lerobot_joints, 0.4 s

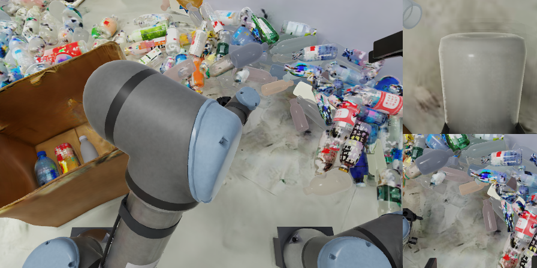R joints -71 -54 -113 -78 83 16, 372 -356 595, 43 0 -90, 2 -100 0, 88. L joints -122 -136 -104 -45 107 -24, 428 -27 49, -5 37 -93, -19 -92 -35, 55. Camera 74 6 937, 38 0 -92, 0 -100 0
{"right_j1.pos": -71.3, "right_j2.pos": -54.3, "right_j3.pos": -113.0, "right_j4.pos": -78.4, "right_j5.pos": 82.5, "right_j6.pos": 15.8, "right_grip.pos": 100, "left_j1.pos": -122.0, "left_j2.pos": -135.8, "left_j3.pos": -103.5, "left_j4.pos": -44.8, "left_j5.pos": 106.6, "left_j6.pos": -23.5, "left_grip.pos": 63}

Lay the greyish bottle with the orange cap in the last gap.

{"right_j1.pos": -71.3, "right_j2.pos": -54.3, "right_j3.pos": -113.0, "right_j4.pos": -78.4, "right_j5.pos": 82.5, "right_j6.pos": 15.8, "right_grip.pos": 100, "left_j1.pos": -118.4, "left_j2.pos": -118.6, "left_j3.pos": -104.4, "left_j4.pos": -59.3, "left_j5.pos": 104.8, "left_j6.pos": -27.8, "left_grip.pos": 17}
